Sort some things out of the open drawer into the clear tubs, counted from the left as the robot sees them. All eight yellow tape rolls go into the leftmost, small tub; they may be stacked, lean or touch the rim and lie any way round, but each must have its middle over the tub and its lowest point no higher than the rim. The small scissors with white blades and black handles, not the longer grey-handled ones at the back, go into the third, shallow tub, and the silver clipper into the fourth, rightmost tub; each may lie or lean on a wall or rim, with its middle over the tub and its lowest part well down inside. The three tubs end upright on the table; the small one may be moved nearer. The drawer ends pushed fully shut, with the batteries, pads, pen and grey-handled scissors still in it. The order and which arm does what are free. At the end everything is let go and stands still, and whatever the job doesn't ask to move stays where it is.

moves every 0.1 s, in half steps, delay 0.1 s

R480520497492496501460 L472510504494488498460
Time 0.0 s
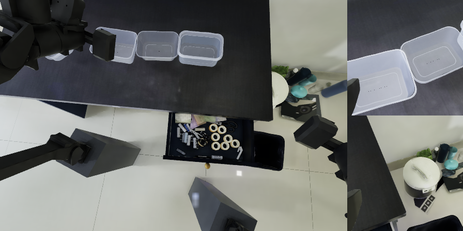C577 R592593273536568564586502449087 L454600336534564569588503453086

R459540494484490505460 L442518506489478494460
R433566489473484509460 L405530512483462492465
R419584483467480510470 L382536515477454490486
R408594482461478511492 L367542516475448490507
R405596482461478511500 L365542514475448490500
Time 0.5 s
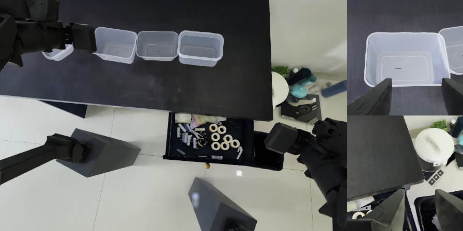C577 R577607270524581553592498461019 L433607339518572567598493481037

R403596481461478511500 L368542514476448489500
R405596482461478511500 L367540516476448489500
R417586484464480510500 L367540516476448489500
R424576484468482508500 L368542514474448488500
R444556487477488507500 L368546514476448489500
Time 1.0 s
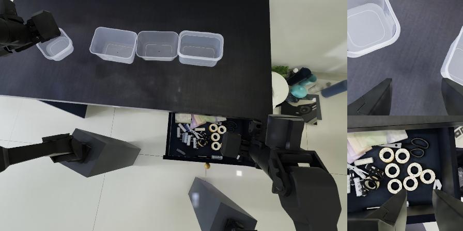C577 R554630266509596527598496480019 L400617344497585553595485528037

R459540491484492505500 L369546515476448489500
R482518497493496502500 L397560522481460493500
R494506498 L422572526486472495500
L458566525494486498500
L478552521
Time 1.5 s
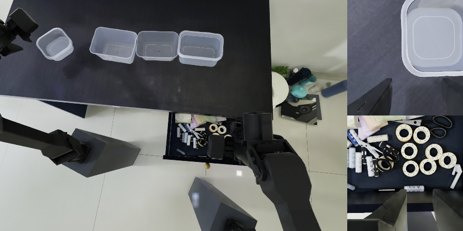C577 R547637264505598517599498485019 L374632350488593535578487561037

L496526512
L498508503
hold
hold
R498530496492500501500 L493526512
R497558490486500502500 L486554525500498500500
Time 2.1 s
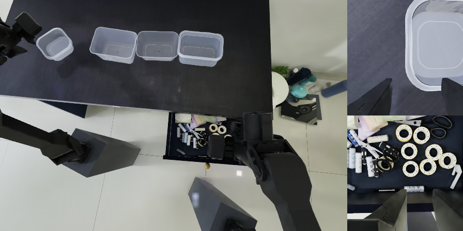C577 R547638264505598517599498485019 L373638352488593535578487562037

R498602483476498502500 L481576531498496499500
R497626478472498501500 L481582534
R498634476472498501500 L486570527
R497626478476498502500 L490556520
R497604485486498502500 L492544517
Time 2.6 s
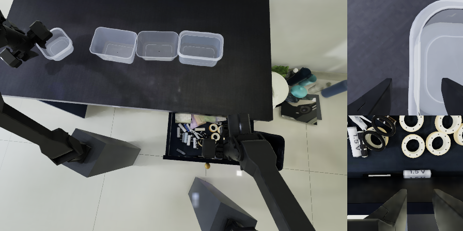C577 R547665260504600496599496487019 L369655359488593534577487563037

R499584489493500502500 L495542514
R499562492 L497526508
R501550493 L499510502
R501528496
R501510498
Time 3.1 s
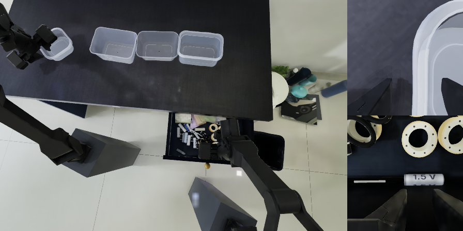C577 R546683257502600492599497487019 L368662361488593534577487563037

hold
hold
hold
hold
R499500489 L501500498500498500464
R499500479 L500498500502498501464
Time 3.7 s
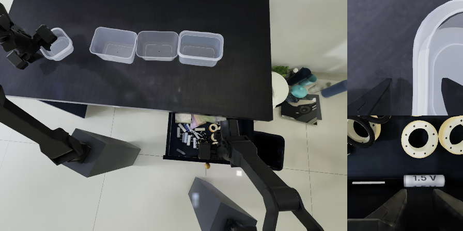C577 R546683257502600491599496487019 L368662361488593534576487563029

R498500473 L500500500500500500480
R498498476
R497498465 L499470494
R497502452 L499442489
R497502445 L495400481
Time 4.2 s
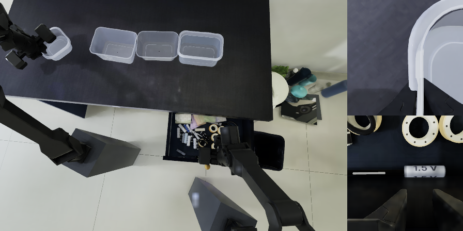C577 R546682252502600495599497487019 L368658360488593533576487564001

R496502444 L494374475
R497502445 L531380463500504500500
R498504443 L566400457502510501500
R500504452 L605448455500516500500
R499502459 L625482455500518500500
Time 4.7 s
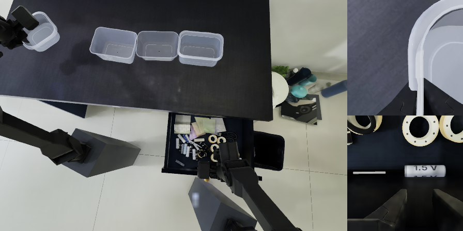C577 R545682241502600494599497488019 L373633354488593535578487561001

R500502467 L637500454500518500500
R498502473 L634498454500518500500
R501490493 L633496456500518500500
R504478511 L633498456500518500500
R510444523 L634500457500518500500
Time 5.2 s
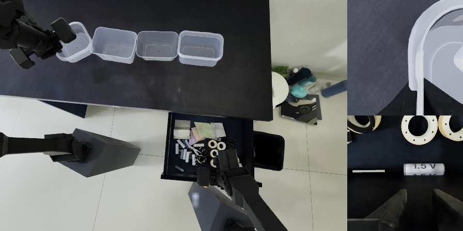C577 R545681234502600492599497487019 L410630341495593536588487546001

R517416531 L636500458500520500500
R544402531507500508500 L636502461500520500500
R568400533512500517500 L635504466500518500500
R591406533518502526500 L636506468500518500500
R604412530521502532500 L639508471500518500500
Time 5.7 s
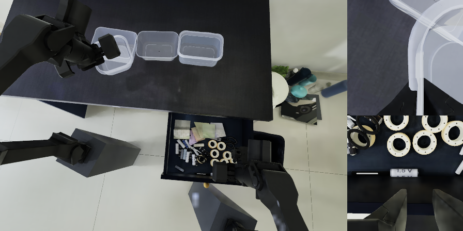C577 R553663241497600496599502487019 L441630331499593536594488532001

R602422528522504530500 L639508474500520500500
R593430527521502529500 L640510477500520500500
R568448520514502521500 L639512481500518500500
R550462514512502514500 L639514484500518500500
R522482507507500508500 L639516487501520498500
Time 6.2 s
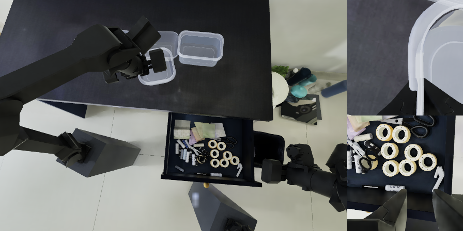C577 R578643248472595513595530487019 L479634323505593536598489514001

R508494503 L639516487501520498500
L641516488500520500500
L639516487500520500500
L628530488500518500500
L617544489500516500500
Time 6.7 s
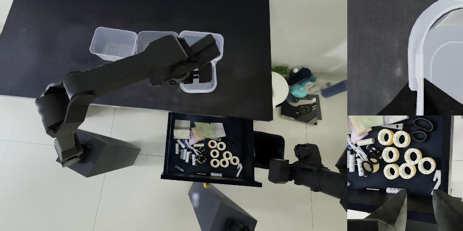C577 R580642248469594515594532487019 L514639319511593535599489496001

L576568493500510500500
L542586497
L518580499
L510566500
L504542501
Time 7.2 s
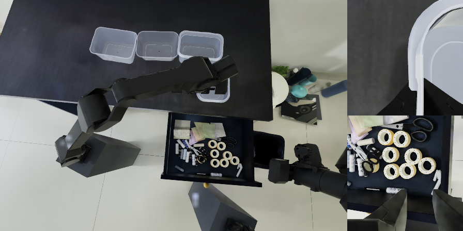C577 R580642248469594515594532487019 L528657317513593534599490490001

L502530501
L500514500
hold
hold
hold
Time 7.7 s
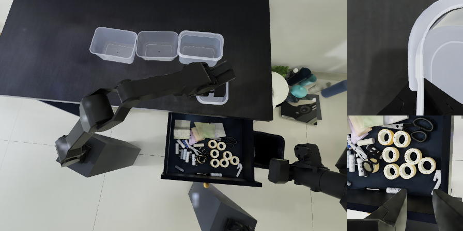C577 R580642248469594515594532487019 L528662317513593534599489490001

hold
L498500499502500501540
L500498500500500500540
L500500500500500500540
L500500500500500500537
L500500500500500500520
L500500500500500500508
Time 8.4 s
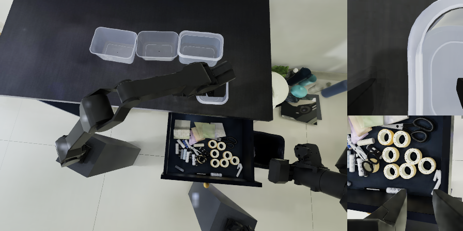C577 R580642248469594515594532487019 L528662317513593534599490490065

hold
hold
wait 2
L496470489
L492442478
L491426450501524498500
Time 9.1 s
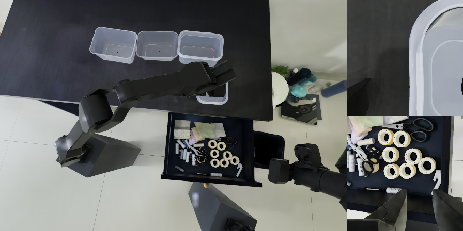C577 R580642248469594515594532487019 L528659316513593534599490490067

L491428427504548498500
L496462421506568499500
L502490423504574498500
L504508427504576498500
L504508427504576498500
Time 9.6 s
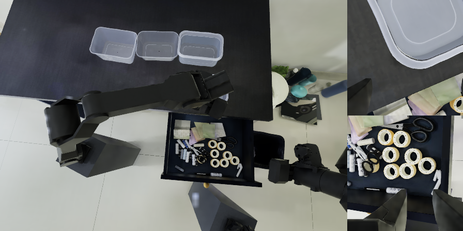C577 R580642248469594515594532487019 L526648298529592525583488446067

L505506425504576498500
L505508425504576498500
L504512427504576498500
L504516427504578498500
L503522431504578498500
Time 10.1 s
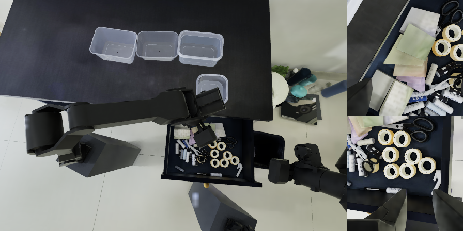C577 R580642248469594515594532487019 L525650278541591502532488406067

L504530432504576498500
L505542435504576498500
L505550438504576498500
L506564444504576498500
L508574448504576498500
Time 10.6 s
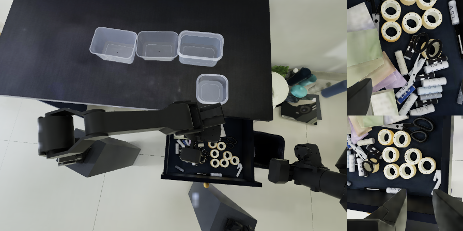C577 R580642248469594515594532487019 L524660263536590476466489407067

L511584456504572498500
L513590464502566497500
L509576479502548497500
L505556486501534498500
L505528494500516500500
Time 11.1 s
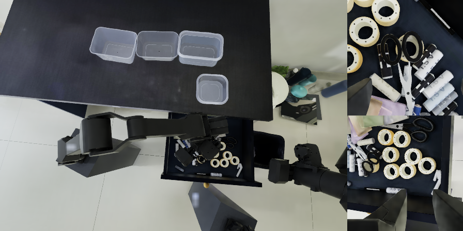C577 R580642248469594515594532487019 L524679256522590461423492437067

L502508497
hold
hold
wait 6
L512524494501498498500
L524546488501494498500
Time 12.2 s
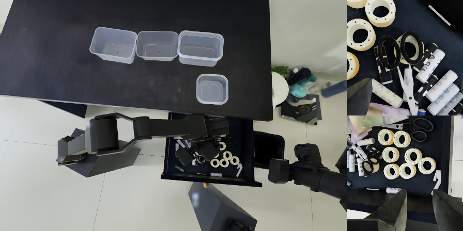C577 R580642248469594515594533487019 L525682255520589460420492441067

L529556485
L527554485500496500500
L518544486
L510536487
L509528489
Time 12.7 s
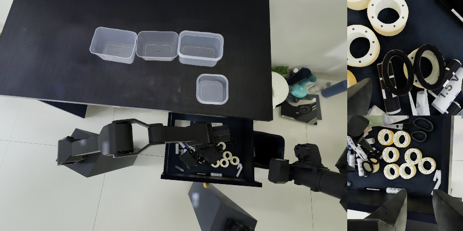C577 R580642248469594515594533487019 L530695251521590461422492438067

L509528489
L505518494
L501506498
hold
hold
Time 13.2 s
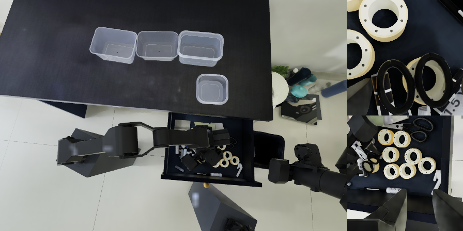C577 R580642248469594515594533487019 L531699250521590461422492439067

L500500500502500501460
L500500500500500500460
L500498500500500500460
L497502500500500500460
L500500500500500500460
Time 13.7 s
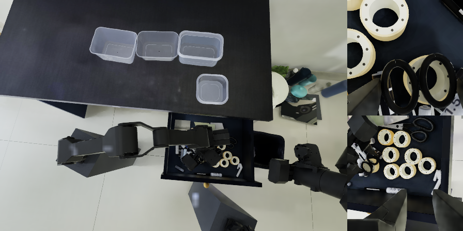C577 R580642248469594515594533487019 L531699250521590462422492438053

L501500498500500500460
L499466502
L492436504
L486394512500496500490
L484368521501490498490
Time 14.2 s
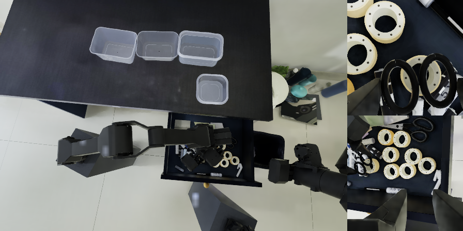C577 R580642248469594515594533487019 L530693250521590462422492438053

L484356531501484498490
L483356535502478497490
L476364550504474498490
L473370560504472498490
L464394589504470498490
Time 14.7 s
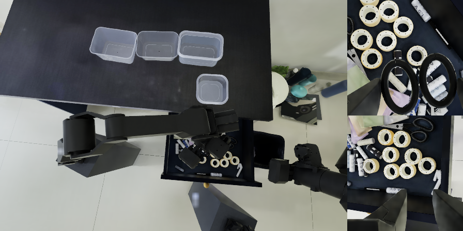C577 R580642248469594515594533487019 L527655259529590468433495426053

L456414610504468495490
L449444628504468495490
L449466635505470496490
L448484636505470496490
L446492638505472496490
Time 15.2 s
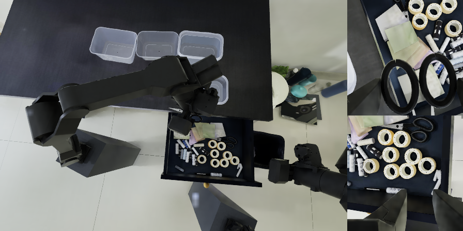C577 R580642248469594515594533487019 L517639288539590480456500410053

R474496498499500492500 L446494638504472495490
R448494495499500484500 L448492639504470495490
R415492492502502474500 L448492639504470495490
R396490490504502465500 L448492639506472495490
R393490491504502465500 L448492639505472496490
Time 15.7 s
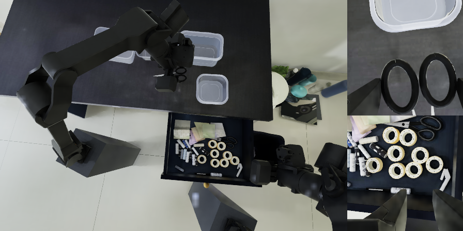C577 R567640247482597515597520488019 L504637323546589495481504402053

R405488492503502470500 L447492641505472496490
R431490492503502477500 L451494629504474495490
R449494494502502484500 L455494617504476495490
R477498497502502491500 L467496588502482497490
R493500499 L477496563501486498490
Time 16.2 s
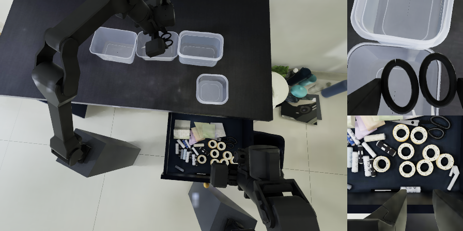C577 R548638246504598517599498487019 L493636355548587509503508400053

L490500530500492500490
L497500510
hold
hold
hold
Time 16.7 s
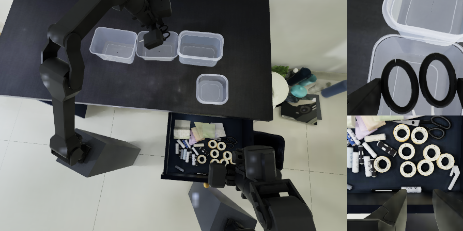C577 R547638246505598518599498487019 L491636361548587511508508401053

hold
R505532506497502498500 L500530503498510499490
R512564514494508495500 L502558507496522499490
R520608520489512491500 L504582505494524501490
R524634524487516490500 L504588505494520501490
R526648525486516489500 L503582502494512501490
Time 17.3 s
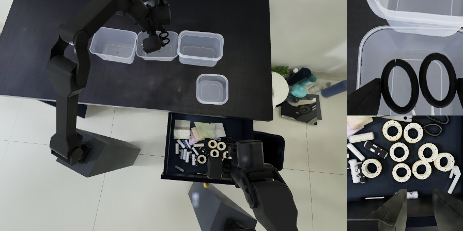C577 R550654249509599512598493482019 L491648362549587503496505400053

R526648528487516487500 L502574501494504501490
R523638526490514490500 L500554500
R521626522492512494500 L500540500
R517594513497506498500 L500518500
R512568507 L500506500
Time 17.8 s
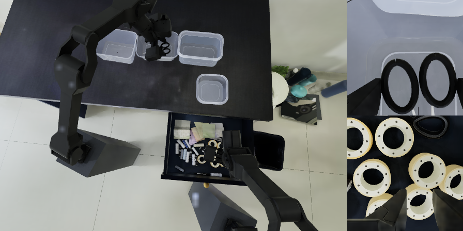C577 R556688254518598501594483471019 L491662362549587499492503400053

R506534502
R502512501
hold
hold
hold
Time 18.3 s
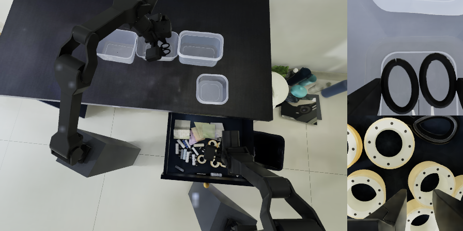C577 R557695255518598501594483471019 L491663362549587499492503400052

hold
R503512502 L500500500500502500514
R504522505 L500498500500502500512
R504524505 L493474499500500500512
R504522505 L483450502
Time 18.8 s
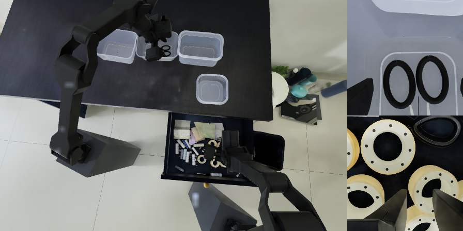C577 R558697255518598501594483471019 L491662361549587498492502400065

R502514501 L469416501504500498500
L457394500507500498500
L449402494506500499500
L446414491506500499500
L455440493
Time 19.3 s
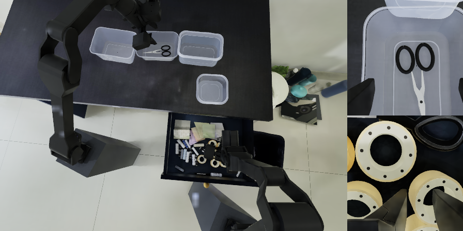C577 R558700256518598501594483471019 L482641362550586502493506400063

L468458496
L484480498
L497494498
hold
hold
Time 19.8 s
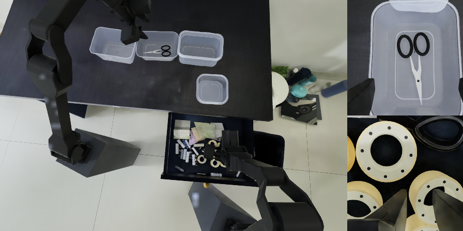C577 R558700256518598501594483471019 L476634361551586503493507400063

hold
hold
R500500500500502500481
R500498500500502500481
R500500500498500499492
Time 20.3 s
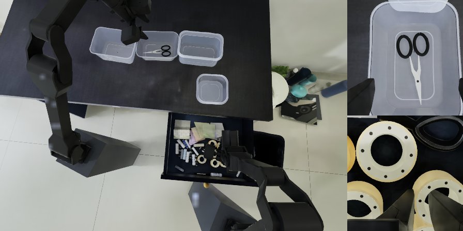C577 R558700256518598501594483471009 L476634361550586502493507400063

R502500501500500500492
R502500501500500500492
R495468496
R489438494
R492396501503496502492
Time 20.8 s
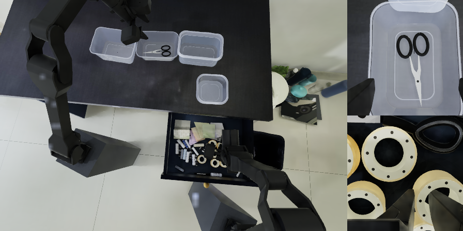C577 R557696256518598501594483471009 L476634361550586502493507400063

R495370509508494503492
R498356519509492505492
R497356518508492503492
R493360538509492505492
R487366553511490506492
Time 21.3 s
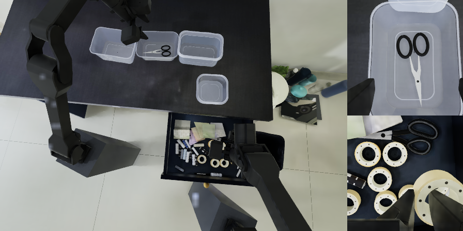C577 R556663260515599508596487475009 L476634361550586502493507400063

R475396587511490506492
R469422612511490506492
R462460630509492505492
R462484637508492506492
R458500639506492505492
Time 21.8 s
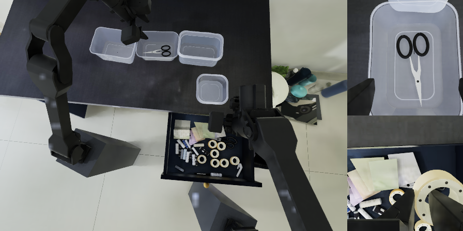C577 R550643286510598517598493482009 L476634361550586502493507400063

R459500641509494505492
R467506631506494502492
R475512620505494504492
R488516587
R498518562
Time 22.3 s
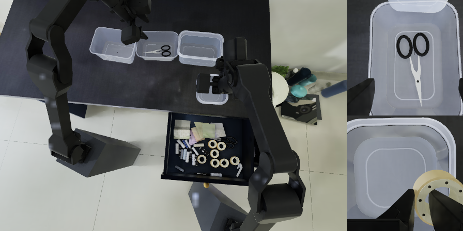C577 R541646318505597523599498487009 L476634361550586502493507400063

R502510530
R501504508
hold
hold
hold
